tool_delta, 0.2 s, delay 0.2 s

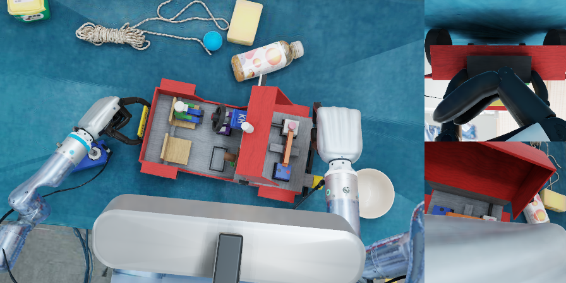R 210 896 188, -51 82 27, 4 -29 96, 8, tips -27 101 104, -49 108 129, -53 87 95, -55 85 65, -70 83 53. L -168 1039 219, 95 25 -19, 20 0 98, 80, tips 28 85 133, 44 150 141, 38 76 82, 48 74 63, 62 70 51. Camera 1112, 0 99 17, 100 0 0

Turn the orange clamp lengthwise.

R498446538509510497498 L500500500500500500455t500500500
